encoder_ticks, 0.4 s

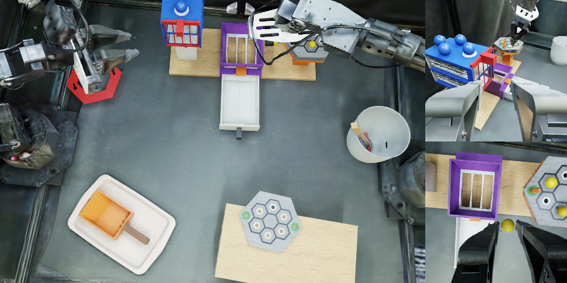R joints -25 11 -3 -19 68 60, 250 -80 180, 37 8 -93, 18 -98 -1, 17. L joints 30 -55 61 9 8 -9, 151 214 270, 49 -83 -27, -86 -51 0, 29. Camera -225 24 916, 29 2 -96, 10 -99 1
1759,2172,2013,1832,2822,2730,17,2386,1424,2747,2146,2140,1949,29

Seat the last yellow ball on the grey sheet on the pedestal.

1645,2112,2024,1911,2846,2561,11,2386,1424,2747,2146,2140,1949,30
